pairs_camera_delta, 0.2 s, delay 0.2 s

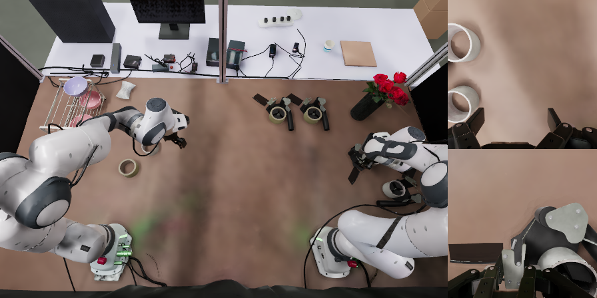R 749 78 1188, -3 40 92, 61 -72 33, 29. L -251 -27 1117, -2 38 92, 89 43 -17, 88. Camera 1182, 1 -38 -92

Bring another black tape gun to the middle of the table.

R: position x=-125 y=-34 z=-36 rotation rx=+0.6 ry=+6.1 rz=+12.9 grip=-29 | L: position x=+0 y=+0 z=+0 rotation rx=-0.1 ry=+0.0 rz=+0.0
